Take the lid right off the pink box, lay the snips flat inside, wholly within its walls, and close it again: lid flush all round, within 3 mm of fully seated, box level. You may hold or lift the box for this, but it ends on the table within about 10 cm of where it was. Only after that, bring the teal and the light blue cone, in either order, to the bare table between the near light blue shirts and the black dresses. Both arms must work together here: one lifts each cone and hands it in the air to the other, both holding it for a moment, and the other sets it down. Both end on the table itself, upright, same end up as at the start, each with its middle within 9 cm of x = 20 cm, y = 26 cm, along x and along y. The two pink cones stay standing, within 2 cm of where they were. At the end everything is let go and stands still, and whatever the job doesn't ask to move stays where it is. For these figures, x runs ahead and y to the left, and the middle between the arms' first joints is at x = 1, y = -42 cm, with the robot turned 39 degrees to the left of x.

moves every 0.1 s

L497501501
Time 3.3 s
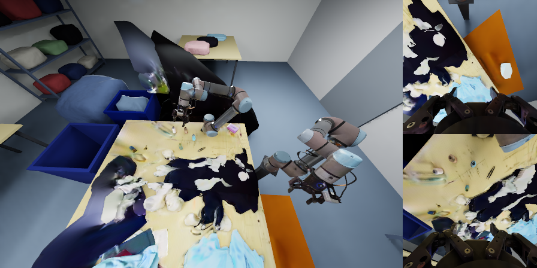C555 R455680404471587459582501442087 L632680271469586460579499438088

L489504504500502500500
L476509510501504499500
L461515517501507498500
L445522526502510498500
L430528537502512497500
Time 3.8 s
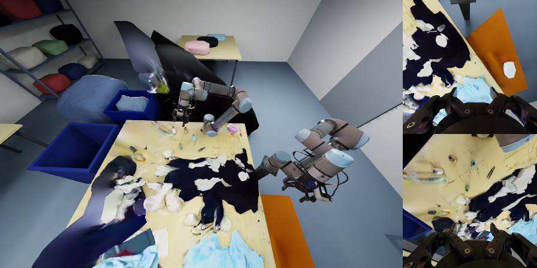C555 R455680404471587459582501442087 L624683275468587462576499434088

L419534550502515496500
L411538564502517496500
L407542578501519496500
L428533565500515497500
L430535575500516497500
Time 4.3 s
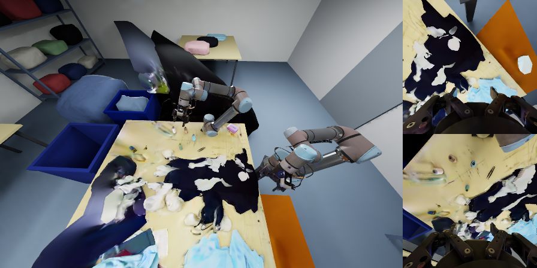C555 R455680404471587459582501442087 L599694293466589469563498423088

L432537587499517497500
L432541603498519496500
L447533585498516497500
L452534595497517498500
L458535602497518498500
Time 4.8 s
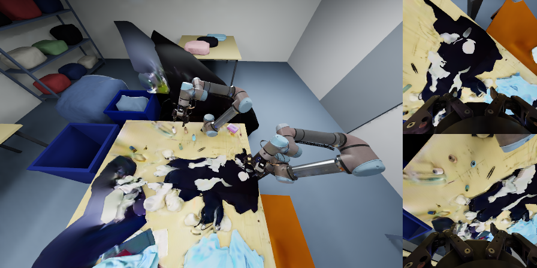C555 R455680404471587459582501442087 L581705319464589474549494413088

L463537614497519499500
L473530592497515499500
L479530596497515500500
L486529595497515500500
L492529598497516501500
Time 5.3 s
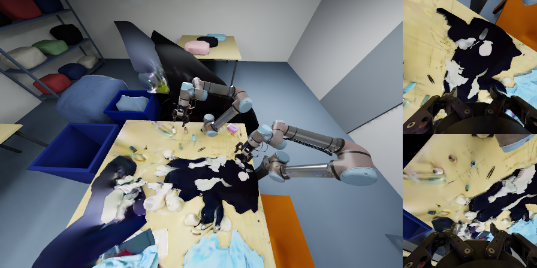C555 R455680404471587459582501442087 L573714349460589478533491406088

L497528596497516501500
L502525587497515502500
L504520572497512502500
L505515553498509501500
L504509534499506501500
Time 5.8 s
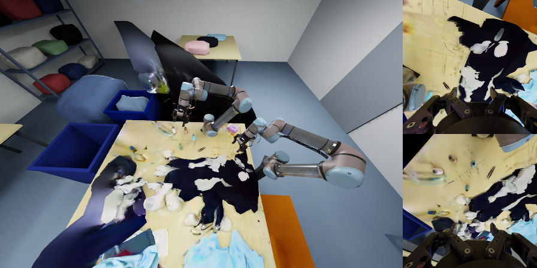C555 R455680404471587459582501442087 L573721372456588481520489403088

L502506520499503501500
L501503510
L500502505
L500501502
hold
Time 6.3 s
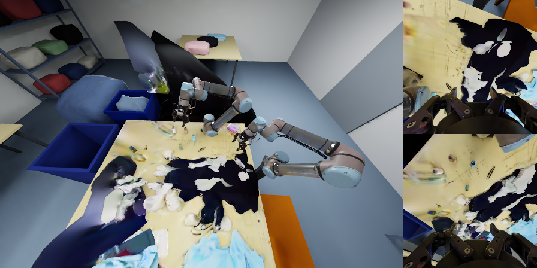C555 R455680404471587459582501442087 L573722376455587481518488402088

hold
L499502506
L496509520499502501500
L494519543498504503500
L493532570497507506500
L497545597497510509500
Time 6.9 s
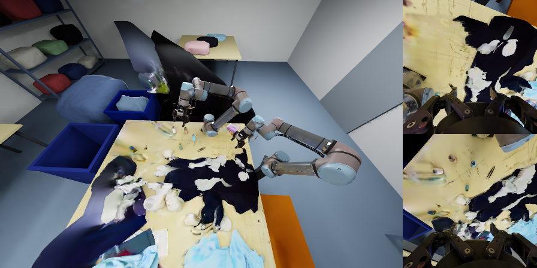C555 R455680404471587459582501442087 L572726385453586481516487402088

L506557621497512513500
L508547600498510511500
L521553612499512513500
L537558620501514515500
L534547596501512513500
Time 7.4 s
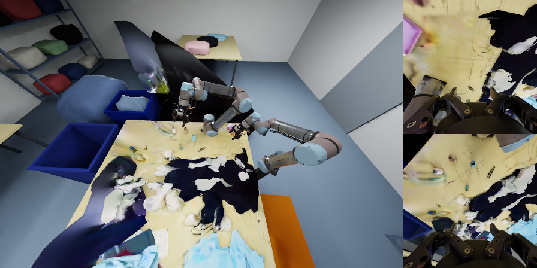C555 R455680404471587459582501442087 L576742419440579486505487401088

L550553605503515515500
L565556606505517516500
L555544584504514513500
L568547586506516514500
L577546581508517515500
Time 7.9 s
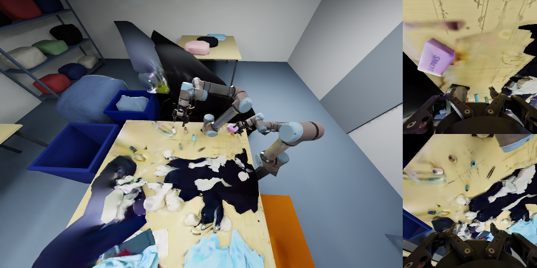C555 R455680404471587459582501442087 L592757448427569500492491401088

L585546577510518515500
L587543569511518514500
L579536555510516511500
L561526539508513508500
L541516524505508505500
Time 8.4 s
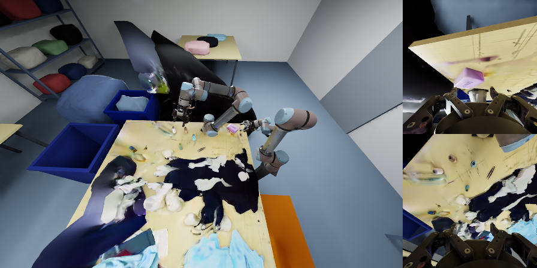C555 R455680404471587459582501442087 L616769467421558519476498403088

L523509513503505503500
L512505506502502502500
L505502503
L502501501
hold
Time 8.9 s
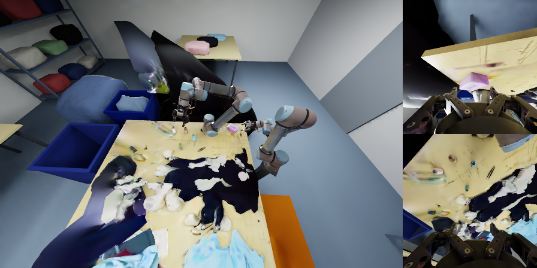C555 R455680404471587459582501442087 L620770469420555523473500404088

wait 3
R501501499
R505503495499501498500
R511506489498503496500
R519511482497504493500
R528516475497506490500
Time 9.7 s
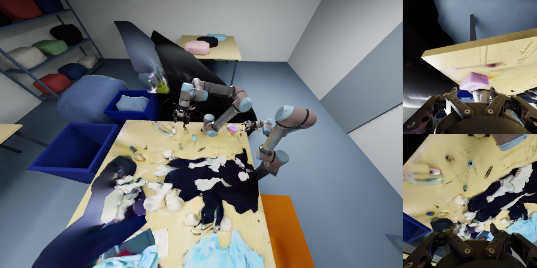C555 R458681401472587459581498441087 L620771469420555523473500404088

R536520469497508487500
R545525465497510484500
R553528462497511482500
R560531460497513480500
R567533461498514479500
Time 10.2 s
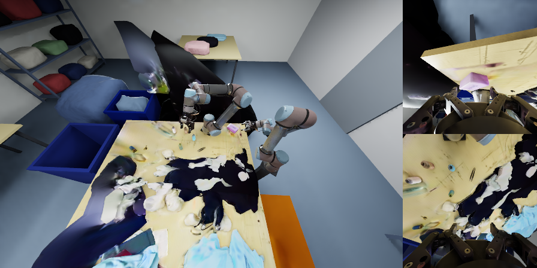C555 R471688391482589458573483433087 L620771469420555522473500404088

R572534463500515479500
R577535466501515479500
R579535470503515479500
R580535475504515480500
R579534480505515481500
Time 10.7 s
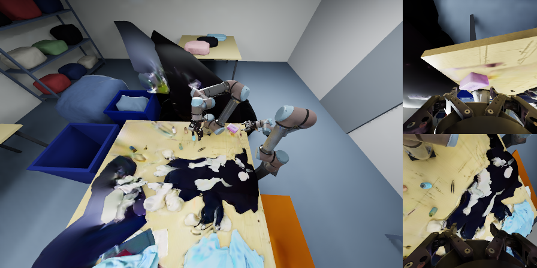C555 R494699380496592460556469423087 L620771469420555522473500404088

R577532485505514483500
R572530490506514485500
R565527494506512487500
R556523497505511489500
R545519499505509492500
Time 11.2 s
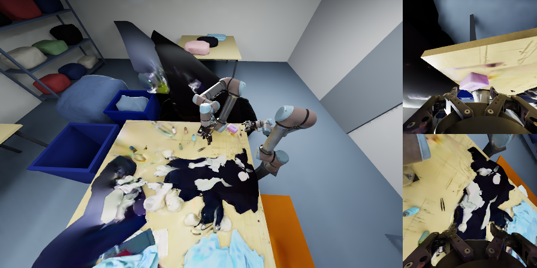C555 R514707377505594465540466415087 L620771469420555522473500404088

R533514500503506494500
R521509500502504497500
R512506500501502498500
R506503500
R503502500
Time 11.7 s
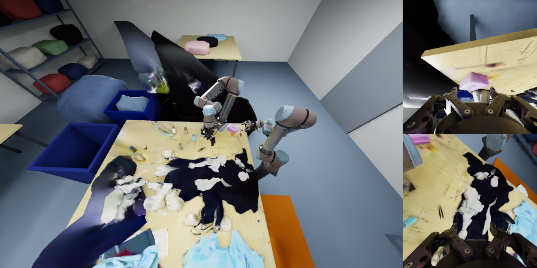C555 R521710377507594467535466413087 L620771469420555523473500404088

hold
hold
R502502500
R508504500501502499500
R518508501502504497500
R529513502504506495500
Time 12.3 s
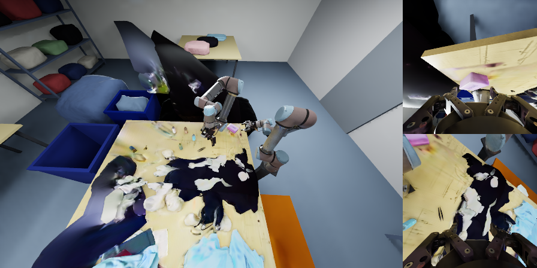C555 R523711377508594467533467412087 L620770469420555523473500404088

R541517505505508494500
R552522508507510492500
R562526512508512492500
R569530516509514491500
R575532522510516491500
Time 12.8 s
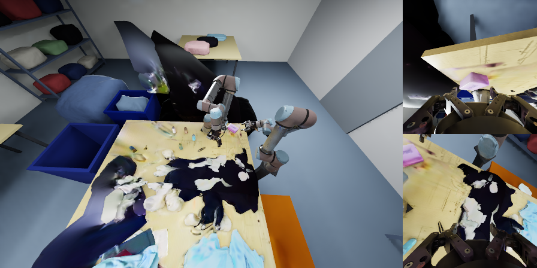C555 R539717380512595473521471407087 L620770469420555523473500404088

R578534528511517492500
R578535533511518493500
R576535538511518494500
R573534542511518495500
R567532544511517495500
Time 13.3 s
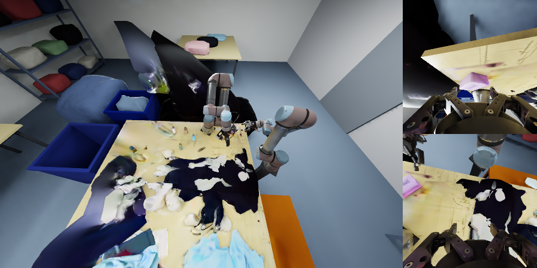C555 R562728389516597481501481402087 L620770469420555523473500404088

R561530545510516496500
R553527543509514497500
R544524540508512498500
R535519533506510499500
R524514525505508500500
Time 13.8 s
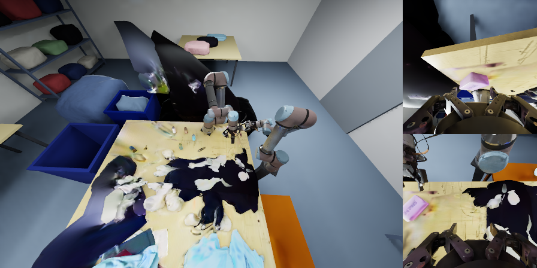C555 R578735401517598488487490401087 L620770469420555523473500404088

R515509516503505500500
R508505509502503500500
R504503505
R502501502
hold
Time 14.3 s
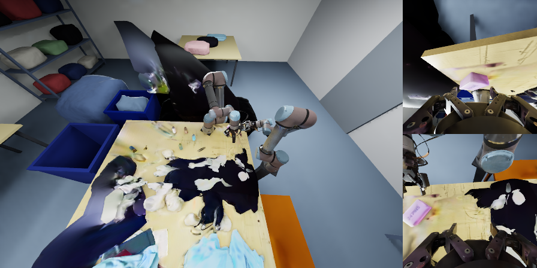C555 R581737404516598489483492402087 L620770469420555523473500404088

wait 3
R500500501
R503502504500501500500
R508505510501503500500
R514509517502505500500
R519512525504507500500
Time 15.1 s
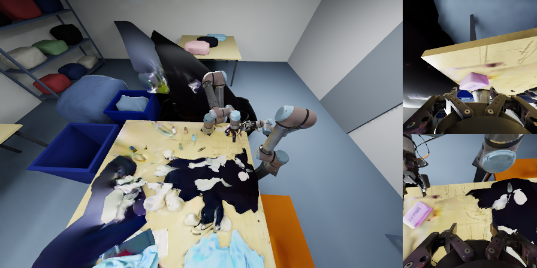C555 R582738407516598490481493402087 L620770469420555523473500404088

R524516534505509501500
R527519542506511501500
R530522549507512502500
R530525556507514502500
R530527562507515503500
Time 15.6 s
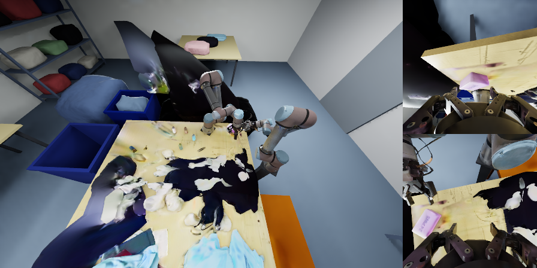C555 R591744419514599494470499405087 L620770469420555523473500404088

R528528567507516503500
R525529572507517504500
R521530575506518504500
R517530577505518505500
R512530577505519505500
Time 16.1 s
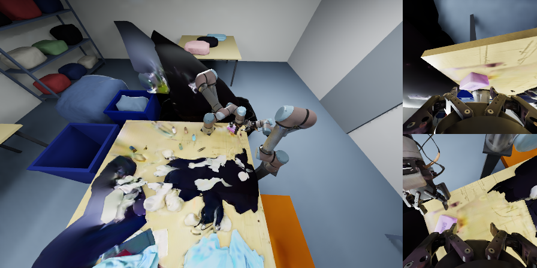C555 R598753440510600499454504411087 L620770469420555523473500404088

R507529577504518505500
R502528575503518505500
R497527571502517505500
R493525567501516505500
R491523561500515505500
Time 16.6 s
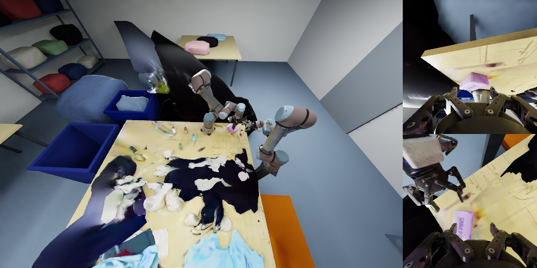C555 R599761462505600501438503421087 L620770469420555523473500404088

R489521555500514504500
R488518548500512504500
R488516540500510503500
R490512532500508503500
R492509523499506502500
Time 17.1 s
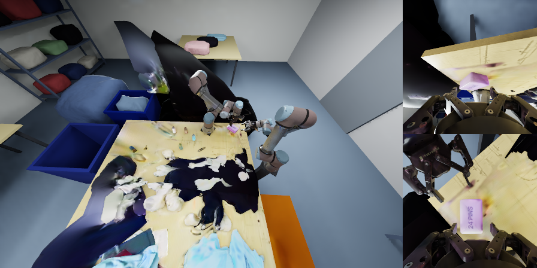C555 R596766476501600500429501429087 L620770469420555523473500404088

R495506515499504501500
R497504508
R498502504
R499501502
hold
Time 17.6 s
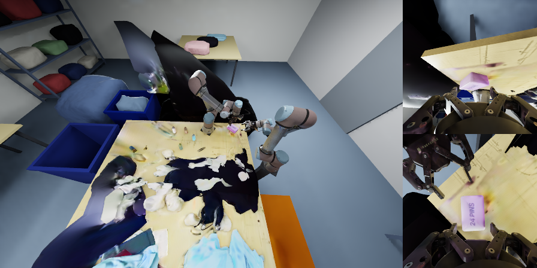C555 R595767479500600500427500431087 L620770469420555523473500404088

hold
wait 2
R502505497500499500500
R504510495
R506515492500497500500
R508518491500497500500
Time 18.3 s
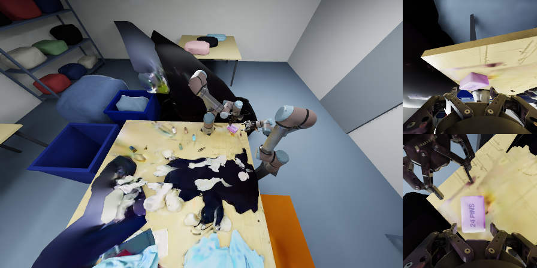C555 R596769478500600499428500431087 L620770469420555523473500404088

R508520490500497500500
R508521491501497500500
R508521491501497500500
R508522491501497500500
R507519493
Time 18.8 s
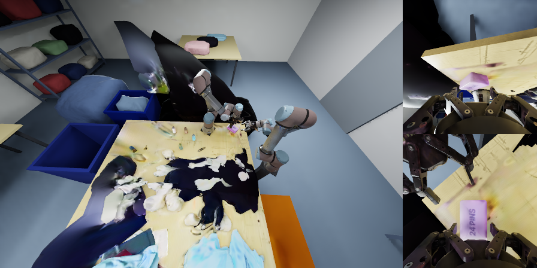C555 R598775476500600500430500428087 L620770469420555523473500404088

R505518494
R503517496
R501516498
R501516499
R500514499
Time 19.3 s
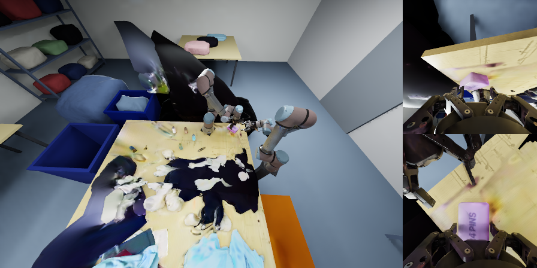C555 R599780475500600500431500428087 L620770469420555523473500404088

R500512499
R500508499
R500505500
R500502500
hold
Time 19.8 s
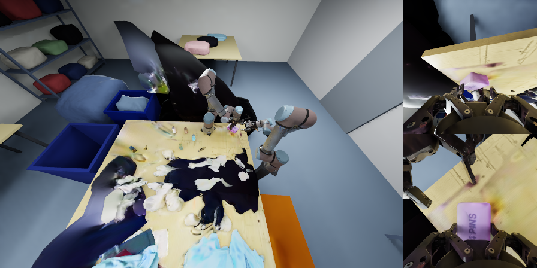C555 R599782474500600500431500428087 L620770469420555523473500404088

R500500500500500500477 L499504500
R500499500500500500477 L498507500
R500499500500500500477 L497511500
L496513500
R500496500500497500485 L496512500
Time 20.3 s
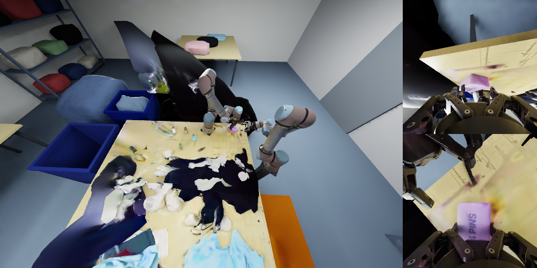C555 R599782474500600500431500428080 L620773469420555523473500404088

R500492500500496500485 L497511500
R501489499500494500485 L497509499
R501488499500494500490 L498507499
R501488499500494500490 L498506499
R501490499500495500490 L498504499
